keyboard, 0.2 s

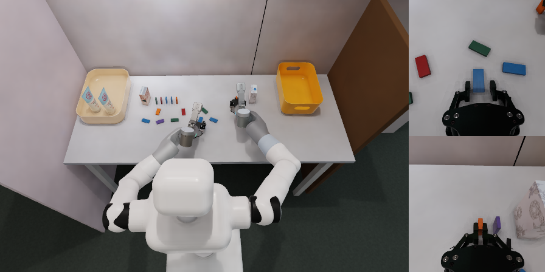R 175 1148 904, -2 50 87, 100 0 2, 7. L -37 1166 764, 22 63 75, 96 0 -28, 35. Camera 1184, -1 87 50, 100 1 0

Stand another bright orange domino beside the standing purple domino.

R> f1 w2 z13 L> f1 w1 x35
